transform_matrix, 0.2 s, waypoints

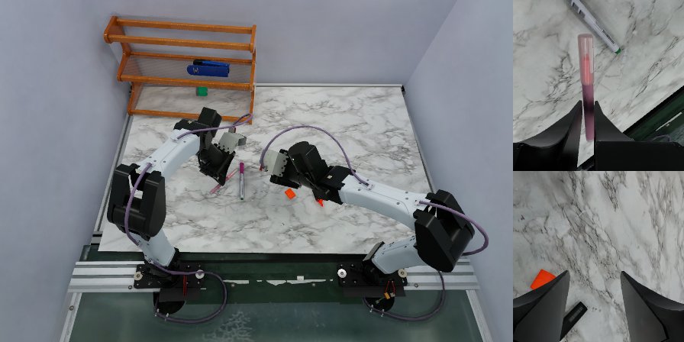R 301 -56 121, 62 46 -64, 78 -30 54, 50. L 273 153 90, 4 -39 -92, -63 -73 28, 11. Camera -171 52 941, 49 -1 -87, -1 -100 1
right matrix: -0.058 0.785 0.617 0.301 0.839 -0.297 0.456 -0.056 0.541 0.544 -0.641 0.121; gripper: 0.050
left matrix: 0.778 -0.627 0.037 0.273 -0.567 -0.726 -0.389 0.153 0.271 0.281 -0.920 0.090; gripper: 0.011

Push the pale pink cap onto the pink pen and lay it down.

right matrix: 0.302 0.820 0.486 0.289 0.812 -0.489 0.320 -0.086 0.500 0.297 -0.813 0.099; gripper: 0.051
left matrix: 0.700 -0.681 0.214 0.284 -0.626 -0.730 -0.274 0.176 0.343 0.058 -0.938 0.064; gripper: 0.000
